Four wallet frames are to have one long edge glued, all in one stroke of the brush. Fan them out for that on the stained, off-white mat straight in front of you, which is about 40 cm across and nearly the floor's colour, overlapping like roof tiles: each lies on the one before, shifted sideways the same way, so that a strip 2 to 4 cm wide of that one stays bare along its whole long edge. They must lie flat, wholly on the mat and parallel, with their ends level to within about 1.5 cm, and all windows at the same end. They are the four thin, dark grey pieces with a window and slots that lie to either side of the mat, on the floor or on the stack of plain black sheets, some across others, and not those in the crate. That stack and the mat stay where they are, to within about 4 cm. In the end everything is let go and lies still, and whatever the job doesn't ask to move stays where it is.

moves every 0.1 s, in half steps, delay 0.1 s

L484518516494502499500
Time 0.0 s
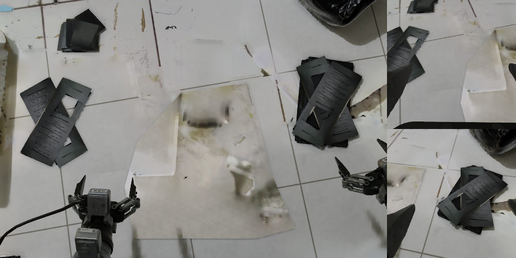C578 R590781300468558575592499539102e635686171 L458784284501560580600502497102e447706141

L466536534486502500500
L455534543488502503500
L459532546488504503500
L455542543486504502500e453540561
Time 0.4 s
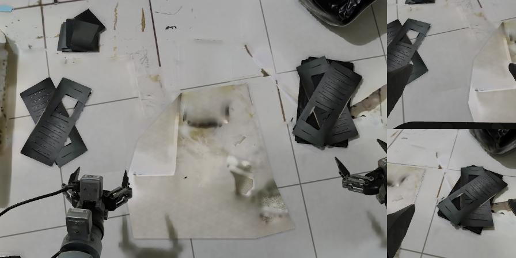C578 R590781300468558575592499539102e635686171 L453790289502567574600502495102e443712147

L459532540488502501500e455532555
L461536538486502502500
L461540542484504502500
L468530537488504501500
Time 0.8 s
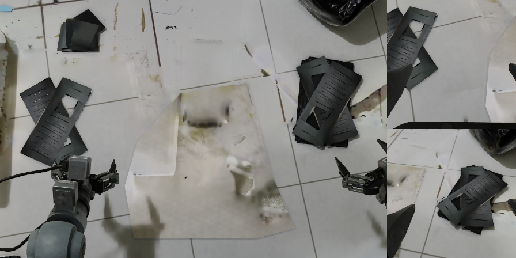C578 R590781300468558575592499539102e635686171 L445798297503575566600502493102e435719159

L466530536488502501500e451514561
L463540538484504502500e441512576
L466528532487504505500
L470530531486504502500
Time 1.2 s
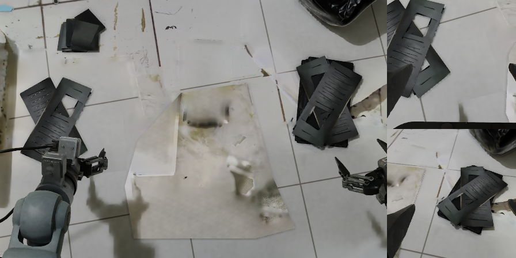C578 R590781300468558575592499539102e635686171 L437805305504582557599503490102e423721175

L468540535482506500500
L463526528489504505500
L471528523487504505500e433464579
L473540525480506502500e417448609
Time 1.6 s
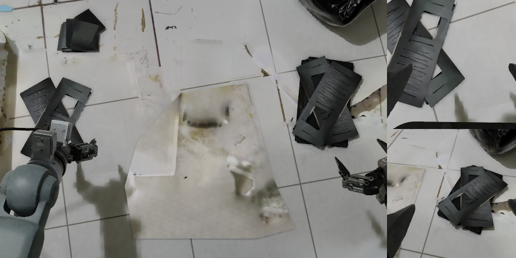C578 R590781300468558575592499539102e635686171 L434812309507588548599499487102e409716191

L447534542479508508500
L455534541479508508500
L460534536479508508500
L456532533481508508500
